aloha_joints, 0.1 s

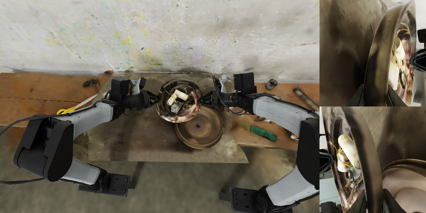R joints 14 105 60 -8 -53 34, 365 -80 115, 16 86 -48, 9 -49 -86, 17. L joints -12 94 45 8 44 -42, 358 113 120, 39 -79 -47, -7 -53 84, 21. Camera 8 16 732, 46 12 -88, 11 -99 -8
[-0.212, 1.634, 0.789, 0.131, 0.762, -0.729, 0.21, 0.251, 1.826, 1.050, -0.137, -0.929, 0.588, 0.17]

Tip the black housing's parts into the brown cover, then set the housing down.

[-0.334, 1.628, 0.770, 0.365, 0.619, -0.775, 0.00, 0.153, 1.759, 1.036, -0.316, -1.002, 0.374, 0.00]
